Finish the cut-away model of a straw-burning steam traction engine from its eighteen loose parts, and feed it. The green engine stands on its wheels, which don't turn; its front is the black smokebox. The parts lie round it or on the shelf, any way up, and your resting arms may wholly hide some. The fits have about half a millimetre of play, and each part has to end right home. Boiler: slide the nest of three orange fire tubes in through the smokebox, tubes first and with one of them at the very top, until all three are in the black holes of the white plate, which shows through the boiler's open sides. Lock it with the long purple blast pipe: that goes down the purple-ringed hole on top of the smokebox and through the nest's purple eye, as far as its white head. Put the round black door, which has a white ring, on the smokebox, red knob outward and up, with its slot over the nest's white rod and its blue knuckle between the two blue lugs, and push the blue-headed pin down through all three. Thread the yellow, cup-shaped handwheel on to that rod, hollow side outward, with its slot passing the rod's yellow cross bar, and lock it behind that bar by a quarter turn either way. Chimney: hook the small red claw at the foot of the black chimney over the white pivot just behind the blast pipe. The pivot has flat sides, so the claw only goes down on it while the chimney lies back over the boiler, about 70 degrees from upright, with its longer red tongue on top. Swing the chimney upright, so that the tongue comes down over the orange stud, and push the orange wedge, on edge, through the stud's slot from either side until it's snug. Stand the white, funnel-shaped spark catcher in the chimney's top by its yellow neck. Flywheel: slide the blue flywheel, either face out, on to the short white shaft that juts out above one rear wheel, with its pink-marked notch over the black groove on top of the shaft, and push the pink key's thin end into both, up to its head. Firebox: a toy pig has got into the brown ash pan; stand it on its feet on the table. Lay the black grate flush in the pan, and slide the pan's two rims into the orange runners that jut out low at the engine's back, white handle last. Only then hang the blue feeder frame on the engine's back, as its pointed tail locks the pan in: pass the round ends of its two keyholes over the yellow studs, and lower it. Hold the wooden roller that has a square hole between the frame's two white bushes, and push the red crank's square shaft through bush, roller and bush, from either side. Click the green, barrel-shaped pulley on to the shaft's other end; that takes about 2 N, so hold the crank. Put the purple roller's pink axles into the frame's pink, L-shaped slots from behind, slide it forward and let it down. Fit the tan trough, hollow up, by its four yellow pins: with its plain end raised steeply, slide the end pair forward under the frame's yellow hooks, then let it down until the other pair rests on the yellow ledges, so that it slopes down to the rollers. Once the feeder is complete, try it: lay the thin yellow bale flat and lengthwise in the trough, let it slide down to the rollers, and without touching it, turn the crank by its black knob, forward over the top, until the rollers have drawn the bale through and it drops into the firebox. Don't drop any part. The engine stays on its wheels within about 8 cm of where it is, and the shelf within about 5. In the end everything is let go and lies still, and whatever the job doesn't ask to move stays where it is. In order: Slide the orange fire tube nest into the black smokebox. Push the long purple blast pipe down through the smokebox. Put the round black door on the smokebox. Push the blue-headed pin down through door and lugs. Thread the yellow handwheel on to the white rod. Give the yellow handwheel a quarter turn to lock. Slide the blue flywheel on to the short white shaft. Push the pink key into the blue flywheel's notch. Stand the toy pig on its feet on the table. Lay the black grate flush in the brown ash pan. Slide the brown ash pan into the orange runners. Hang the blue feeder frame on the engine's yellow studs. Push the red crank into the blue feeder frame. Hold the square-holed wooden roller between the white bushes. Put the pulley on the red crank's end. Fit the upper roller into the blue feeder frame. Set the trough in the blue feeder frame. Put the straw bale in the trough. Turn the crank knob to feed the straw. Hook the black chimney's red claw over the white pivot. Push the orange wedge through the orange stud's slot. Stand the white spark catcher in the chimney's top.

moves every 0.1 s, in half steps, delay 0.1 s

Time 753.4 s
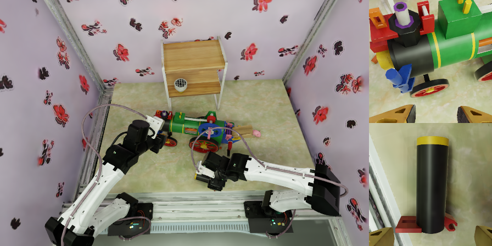C558 R528718316478596515525490596062 L472680351535564569589501454034

L500504500
L499504498
L499504498
L499504498
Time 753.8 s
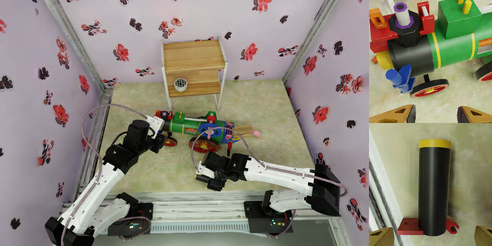C558 R527718316477596515525491596062 L472680351535564568589501454034

L500504500
L500504500
L499504498
L500504500
L500504500
L499504498
L500504500
L500504500
L497504499
L497504499
L498504501
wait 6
R487514510498506504500
R472530516496510509500
R470550520495512508500
R472560519492514507500
R476558519493514504500
R479538515495512508500
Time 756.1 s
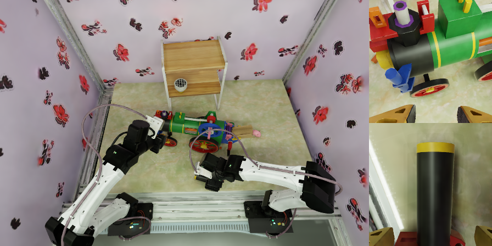C558 R526726318477596514528492596062 L472680351535564568589501454034

R479530512497508506500
R483528510496508505500
R486530511495508503500
R489530509496508500500
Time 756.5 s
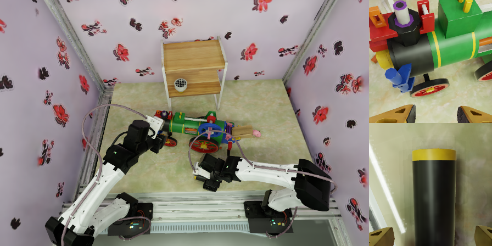C558 R524729318476596514529493595062 L472680351535564568589501454034

R492528507496506500500
R494528506496506500500
R496530505495506499500
R496528505495506499500
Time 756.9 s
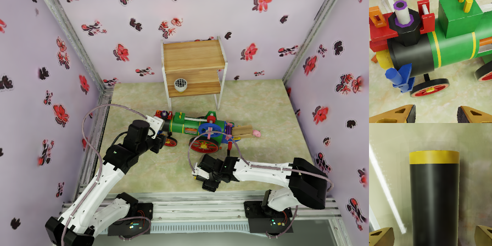C558 R524732319476596514529493595062 L472680351535564568589501454034

R497522506496506500500
R496516505496506500500
R496512505496506500500
R496510505496506500500
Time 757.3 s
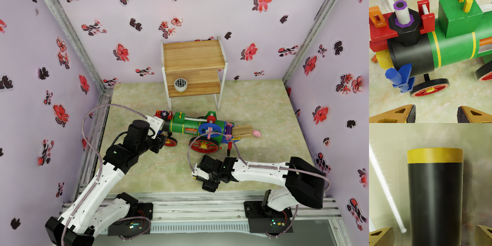C558 R524734319477596514529493595062 L472680351535564568589501454034

R496510505496506500500
R496510505496506500500
R496508505
R495504503
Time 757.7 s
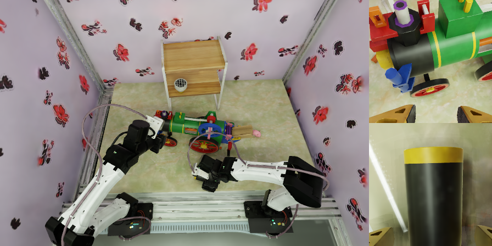C558 R524735319478597513531495595062 L472680351535564568589501454034

R495500503
R497498502
hold
R498498501500500500460
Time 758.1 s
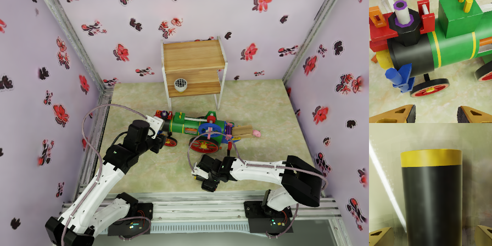C558 R523735319477597512532495595062 L472681351535564568589501454034

R498498501500500500460
R498498501500500500460
R498498501500500500463
R498498501500498500463
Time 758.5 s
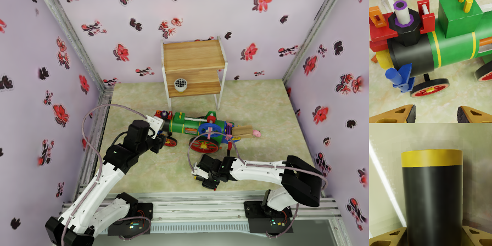C558 R523735319477597512532496595038 L472681351535564568589501454034

R498498501500498500463
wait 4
R517484493498498492490 L486500504500494500500
R534472482493500483490 L470500508498488501500
R513452487496498489490 L453500514500480500500
R487438494499494498490 L443500517500476500500
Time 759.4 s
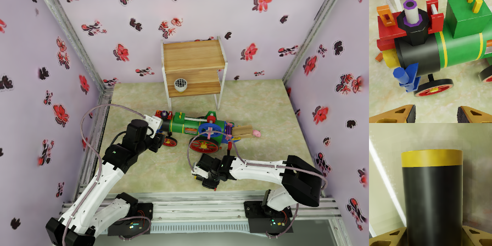C558 R524733319481598510532496595038 L468681353531564570591501459034

R465428500503492505490 L440500517500476500500
R444440500501488506490 L433498516500474500500
R433460497499486503490 L429498517500472500500
R441484491498484497490 L441498514500476500500
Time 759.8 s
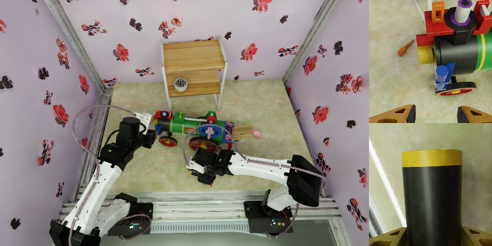C558 R514722322474596512531496595038 L457681357520565574596501473034

R442500488496482493490 L466498506500486500500
R436502489498480492490 L488498500
R441500491497482495490 L496498498
R435502492498482497490 L496498498
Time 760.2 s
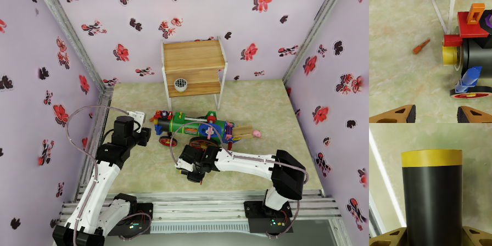C558 R502722323475596510524497597038 L453681358516565575598501478034

R435506492498482497490 L498498497
R438508490498482497490 L498498497
R438516490499484498490
R446518490500484500490
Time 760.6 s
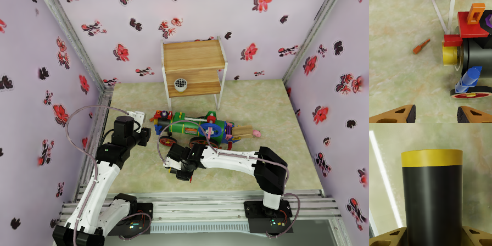C558 R491723325474596508519497598038 L453681358516565575598501478034

R447518492503486501490
R458514492503488501490
R468518489501490502490
R478520490501490502490
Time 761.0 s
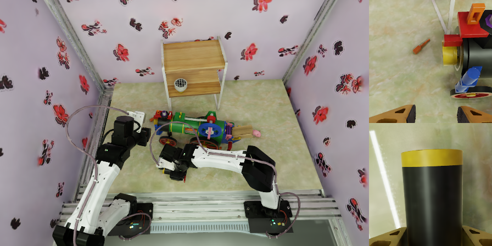C558 R485727325475596507516497599038 L453681358516565575598501478034

R481524491501492502490
R482520490502492503490
R487518489502492503490
R490518487501492502490
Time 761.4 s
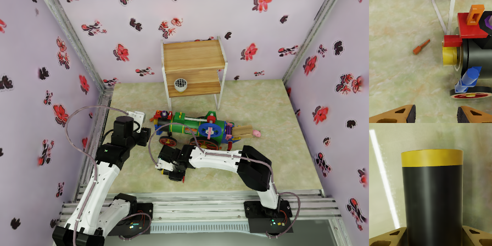C558 R484729326474596507515497599038 L453681358516564575598501479034

R498524485501494497490
R503530482500494496490
R506532483500494496490
R506528483500494496490
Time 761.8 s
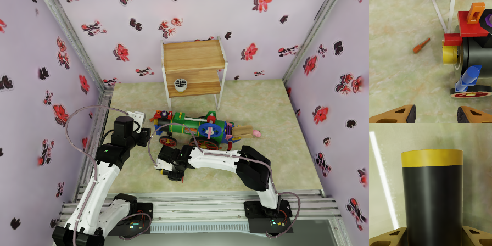C558 R483730326474596507515497599038 L453681357516565575598501479034

R508526482500494496490
R508524482500494496490
R508524482500494496490
R508524482499494494490
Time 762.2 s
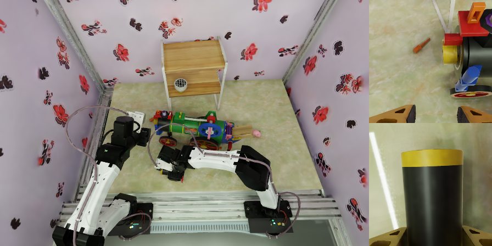C558 R483731326473596507515497599038 L453681357516565575598501479034

R508524482499494494490
R509520483500494496490
R506512490
R501502497
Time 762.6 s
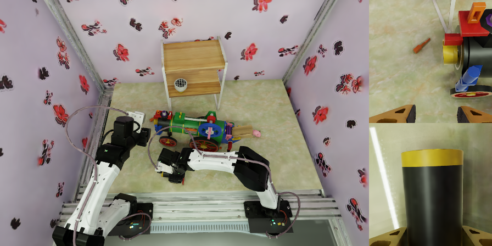C558 R485734323476597505512498599038 L453681357515565575598501479034

R497496502
R497496502
R499496503
R499496503
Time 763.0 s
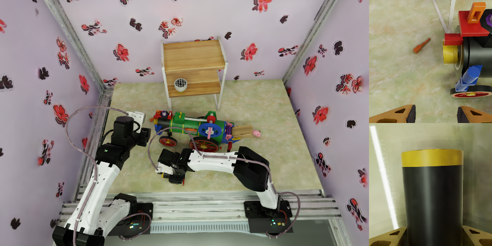C558 R484734323475597506512497599038 L453681357515565575598501479034

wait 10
R498500501
R495502503
R497506502
R498512501
R500514500
R500514500
R503514501
R504514500
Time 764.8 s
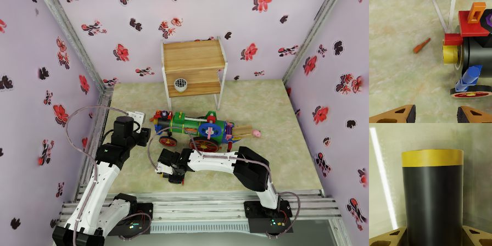C558 R483734324474596506512497599038 L453681357515565575598501479034

R504514500
R504514500
R504512500
R503510501
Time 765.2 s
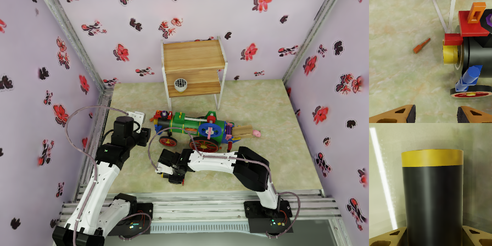C558 R484735324474596506512497599038 L453681357515565575598501479034

R503508501
hold
R500500500
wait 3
R500500500500500500524
R500500500500500500524
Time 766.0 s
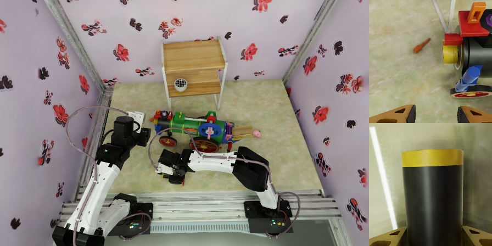C558 R484735323475597506512497599039 L453681357515565575598501479034

R500500500500500500522
hold
R498496501
R498496501
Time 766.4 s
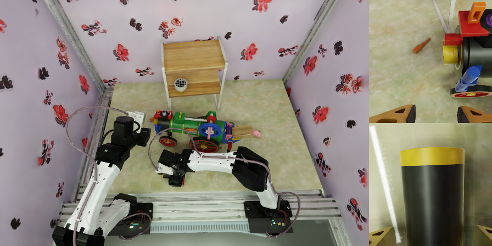C558 R484736323475597506512497599060 L453681357515565575598501479034

R498496501
R506492499499500498500
R511488496
R523474496499500494500
R535460493497502490500
R530420496498502497500
R520380498501500506500
R506380503504500511500
R499400505505500513500
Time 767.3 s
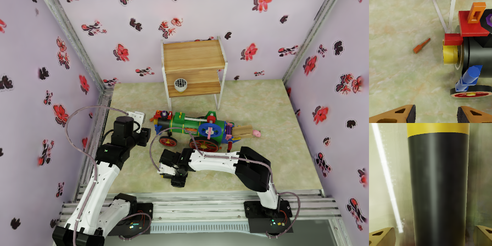C558 R487729322478597505512498599060 L453681357515565575598501479034

R502438503502500508500
R510466501
R508468502
R506468503
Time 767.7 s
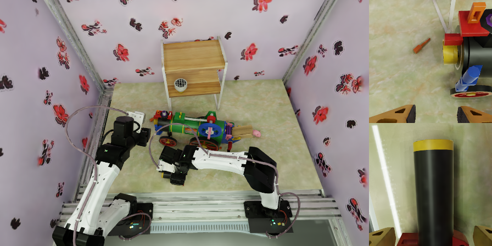C558 R487725322476597505512497599060 L453681357515565575598501479034

R502468503
R499470505501502506500
R495476503501502506500
R497488502
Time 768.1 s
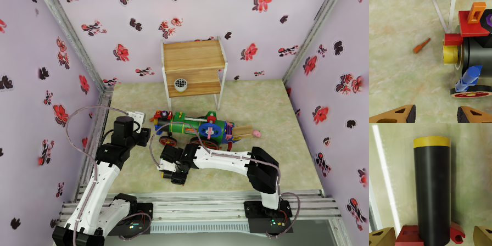C558 R488721323475597506512497599060 L453681357515565575598501479034

hold
R499504498
R499504498
R499504498
R499504498
R500504500
R502504499
R500504500
R502504499
R502504499
R502504499
R502504499
R502504499
R502504499
R502504499
R520488502501510497500 L500510493493492492500
R540474504500522496500 L502520483486484485500
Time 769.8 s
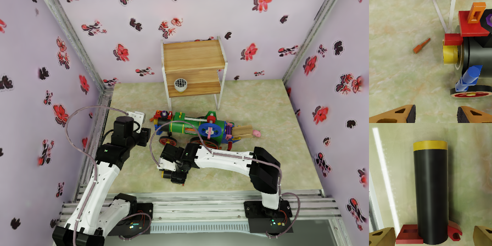C558 R488720323474596506512497599060 L453681357515565575598501479034

R559454502502530499500 L506528475481480479500
R575438502505536501500 L510534469477478476500
R581438499506534503500 L513536467477478476500
R585450503507534500500 L512538465477478476500
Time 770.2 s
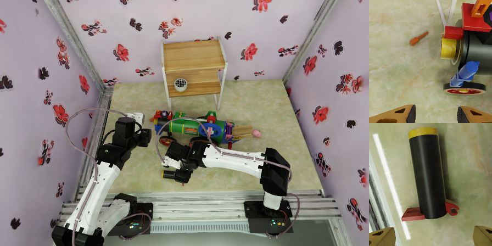C558 R496711322472596509526499597060 L454683355516568571599489488034

R591464505506534499500 L511540463476476475500
R591474505505534497500 L508544463474476476500
R595476507507532496500 L510550462472476477517
R597478510508532498500 L511556459471476475517
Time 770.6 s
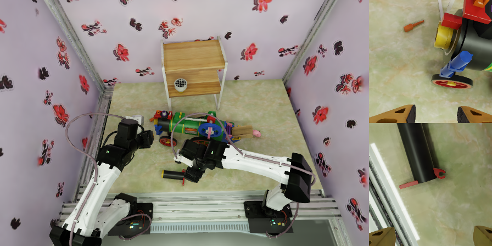C558 R507704321471595513540499592060 L457685352518571568597477499042

R595482511508530498500 L511558459471478478510
R599486514508528498500 L508558458470478476500
R598490517507526496500 L511558456470478476500
R596496518507524496500 L511558456470480476500
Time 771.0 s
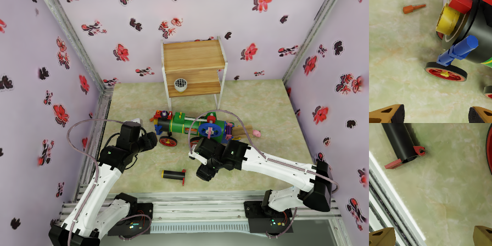C558 R519700322471594518550499586060 L458688349519574564594468510051

R596498518505524497500 L515558454469480474500
R597502519505522497500 L517556453468480473500
R589504517505520497500 L518556455469482474500
R587506518505516497500 L518556452468482473500
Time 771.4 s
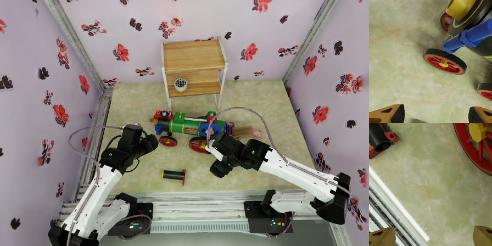C558 R536697326471593525564499577060 L459692345521578559587457525051

R586510516503514498500 L520558451468482473500
R582510517503510498500 L518556452469482474500
R579512516503510498500 L518554452469484474500
R577514517505512497500 L517552453469484474500
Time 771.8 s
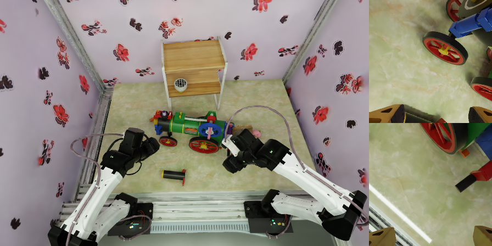C558 R549696330473591531574498568060 L461696342525580555578450537051

R581516520505514497500 L518554452467484475500
R555516511502508496500 L515548459473488481500
R525514504 L517552453468484477500
R502514496500490496500 L518556448465480472500
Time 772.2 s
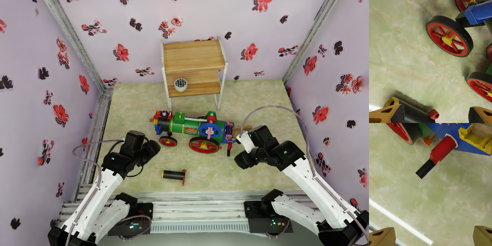C558 R560696333477590536581497559060 L463699339530581551569445547051

R497514495498490497500 L522562443462476467500
R497514495498492497500 L524562442461476465500
R499514494498492497500 L527560443460474463500
R498512497499494498500 L526556445461472461500
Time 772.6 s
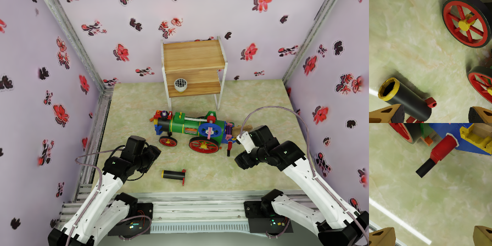C558 R560697333477591535579497561060 L465706333536583544554444563051

R499508498 L527554447462472460500
L529552451462472460500
R497498502 L529548455465474460500
R498496504 L528544458467476464500
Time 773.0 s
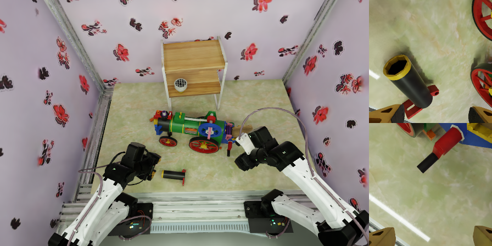C558 R560698332477591533578497562060 L467712326544582538534446577051

R498496504 L526538461473480470500
R498496504 L520534467476486475500
R498496504 L516532472479490480500
R499496505 L513534474480492486500
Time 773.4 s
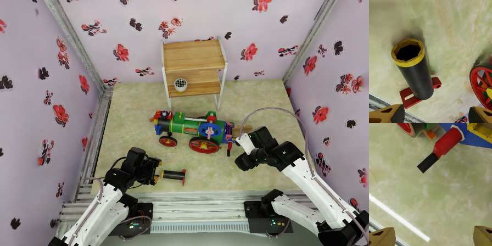C558 R560698332477591534578497562060 L469715323550579535520450584051

R499498505 L510534473481494488500
R498498504 L508532474484494489500
L509534472484494489500
L508530474485496490500
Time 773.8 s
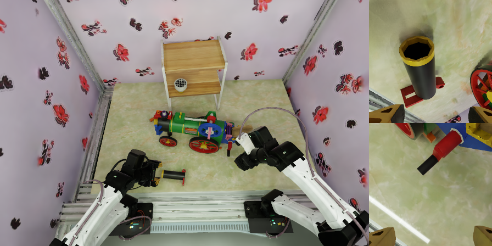C558 R560698333476591535578497562060 L470717322551579535514452587051

L508526479486500492500
L508522482490502494500
L508522482490502494500
L506522483489502497500
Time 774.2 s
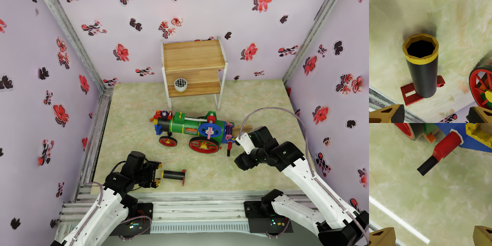C558 R560698333476591535578496562060 L470717321552578535511453587051

L506522483489504497500
L505518485492504498500
L504514491494502497500
L503508494
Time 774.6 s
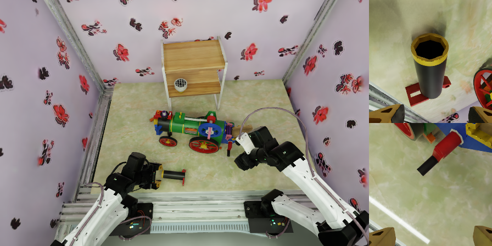C558 R560698333476591535578496562060 L471720319554578532512456589051

hold
hold
hold
hold
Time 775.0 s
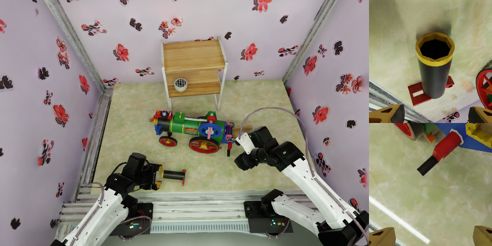C558 R560698333476591535578496562060 L471720319554578531511456589051

L499508510503500501500
L499514522506498499500
L501534521503498501500
L500544516499500503500
L501530513
